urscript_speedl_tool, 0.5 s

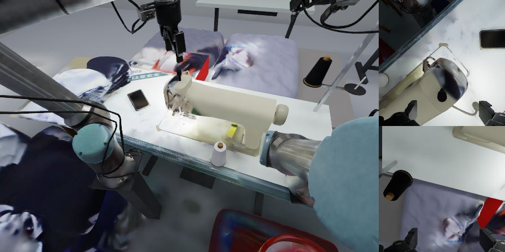R 360 234 605, 4 87 49, -100 0 9, 88. L -70 326 585, 1 100 1, -46 -1 89, 88. Camera 664, -4 78 62, 100 5 0

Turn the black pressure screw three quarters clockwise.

speedl(in_tool([0.000, 0.000, 0.000, 0.00, 0.00, 0.00]), a=5) # right
rq_move(0) # right
speedl(in_tool([0.001, 0.001, -0.001, 0.00, 0.00, -0.01]), a=5) # left
rq_move(0) # left
